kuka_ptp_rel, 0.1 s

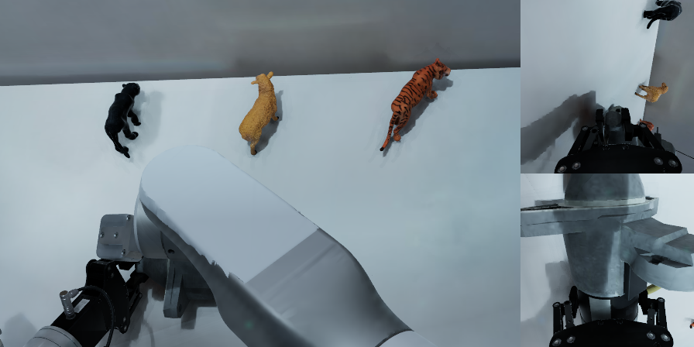R joints 79 12 -93 -63 10 49 58, 534 -28 42, 20 5 -98, 98 0 20, 68. L joints -5 10 19 -103 -103 -14 45, 528 123 42, 81 -18 -56, 56 0 83, 21. Camera 299 -208 735, 43 25 -87, 11 -97 -22

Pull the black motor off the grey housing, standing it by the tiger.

R: PTP_REL {A1 0.10, A2 1.22, A3 -0.20, A4 -1.00, A5 0.17, A6 -0.33, A7 -0.92}
R: GRIP(27.1)
L: PTP_REL {A1 -0.81, A2 -0.23, A3 1.30, A4 0.97, A5 0.43, A6 -0.68, A7 -1.01}
L: GRIP(0.0)
